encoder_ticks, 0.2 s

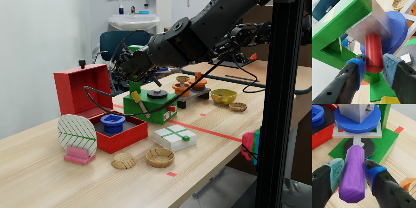R joints 5 37 -25 93 32 22 -14, 341 -81 198, 66 63 -40, 69 -72 0, 20. L joints -44 -24 51 37 25 -23 -56, 405 43 199, 35 -90 -24, -74 -12 -66, 17. Camera -266 912 470, 56 -75 -34, -80 -60 -1
2106,2466,1761,3110,2407,2300,1885,20,1545,1771,2626,2472,2335,1782,1410,17

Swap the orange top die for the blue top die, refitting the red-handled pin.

2106,2466,1761,3110,2407,2300,1885,0,1548,1773,2626,2483,2334,1784,1423,34
